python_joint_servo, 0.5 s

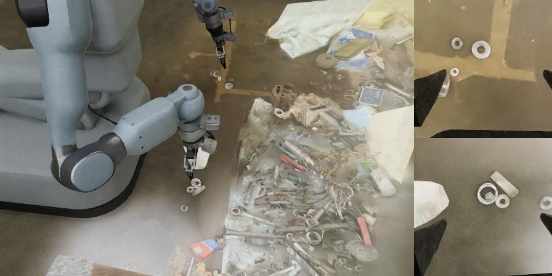R joints -56 60 -24 107 108 -35 84, 242 -85 99, 0 1 -100, -1 -100 -1, 101. L joints 102 -21 -38 -92 -77 42 -4, 305 527 145, 26 -2 -97, 9 -100 4, 101. Camera 386 -845 1000, -9 71 -70, 99 11 -1
right.servo_j([-0.976, 1.055, -0.413, 1.866, 1.888, -0.615, 1.468])
right.gripper.move(0.101)
left.servo_j([1.783, -0.372, -0.655, -1.613, -1.338, 0.734, -0.067])
left.gripper.move(0.101)

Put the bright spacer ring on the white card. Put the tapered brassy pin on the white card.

right.servo_j([-0.860, 0.994, -0.557, 1.863, 1.942, -0.515, 1.426])
left.servo_j([1.055, -0.194, 0.198, -1.275, -1.483, 0.743, 0.080])
